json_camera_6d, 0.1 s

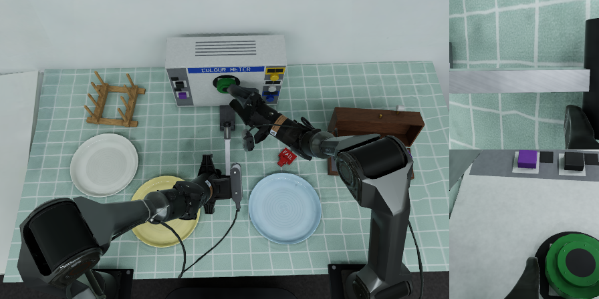R 23 -134 850, -78 -55 31, -10 -38 -92, 65. L -20 74 862, 25 -12 96, 2 99 12, 18. Camera 858, -2 -38 -92
{"right": {"position": [0.023, -0.134, 0.850], "rotation": [-0.622, 0.745, -0.243, -0.097, -0.381, -0.919], "gripper": 0.065}, "left": {"position": [-0.020, 0.074, 0.862], "rotation": [0.969, 0.008, -0.246, 0.022, 0.993, 0.120], "gripper": 0.018}}

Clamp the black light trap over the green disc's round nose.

{"right": {"position": [0.025, -0.131, 0.849], "rotation": [-0.620, 0.750, -0.230, -0.116, -0.378, -0.918], "gripper": 0.066}, "left": {"position": [-0.019, 0.077, 0.863], "rotation": [0.968, 0.005, -0.250, 0.023, 0.994, 0.109], "gripper": 0.000}}
